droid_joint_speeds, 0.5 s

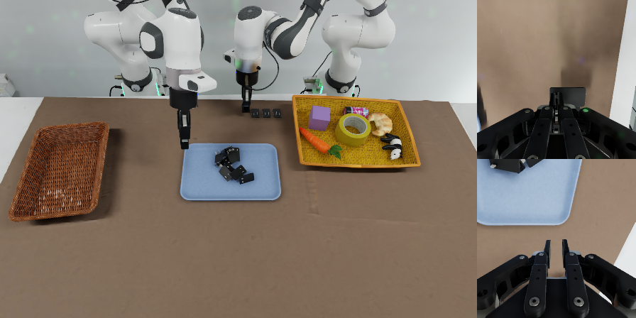R joints 4 -17 27 -143 -17 149 -53, 468 -174 158, 43 -5 -90, 89 17 42, 19. L joints -15 -15 -58 -146 -10 140 33, 207 17 46, 9 1 -100, -100 2 -9, 6. Camera 1033 -45 868, -58 3 -81, 2 100 2

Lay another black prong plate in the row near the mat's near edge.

[0.00, 0.02, 0.01, 0.01, -0.08, 0.01, -0.07, 0.79, 0.07, 0.09, -0.07, -0.02, 0.10, 0.09, -0.08, 1.00]
